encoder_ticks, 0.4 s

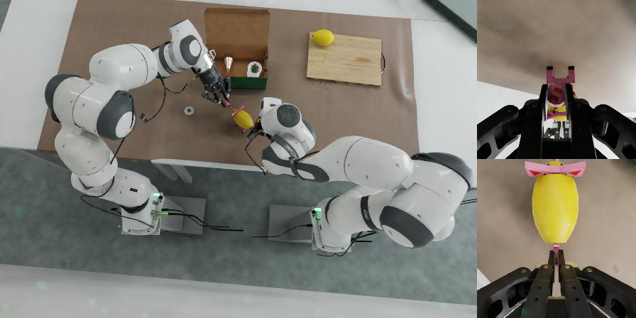R joints 36 -18 16 -159 7 161 0, 283 -51 77, 21 24 -95, 74 -67 0, 7. L joints -14 11 -14 -123 -40 112 -48, 391 79 76, -47 -49 -73, 72 -69 0, 22. Camera -141 -8 1182, 26 1 -97, 8 -100 1
2462,1842,2234,239,2129,3876,2047,7,1892,2169,1893,649,1590,3318,1500,22

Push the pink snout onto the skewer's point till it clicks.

2462,1842,2234,239,2129,3876,2047,0,1896,2186,1891,656,1568,3318,1510,0
